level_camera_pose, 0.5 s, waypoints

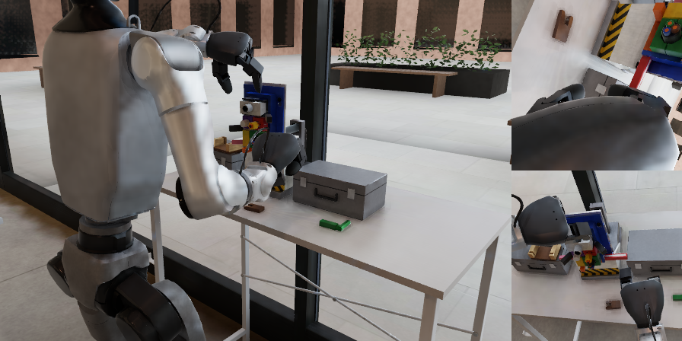R 53 273 881, 20 66 72, 4 -74 67, 27, tips -25 70 128, -26 105 125, -56 47 56. L -28 118 971, 28 92 28, 84 -9 -53, 67, tips 15 38 127, 14 116 132, 44 34 51. Camera 381, 0 30 95, 100 0 0
R513568470520566572504426567027t500500500i500500500m500500500 L493530493528592528584491447067t500500500i500500500m500500500

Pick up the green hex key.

R534581459511597522547475585024t500499500i500501500 L493530493528592528584491447072i500499500
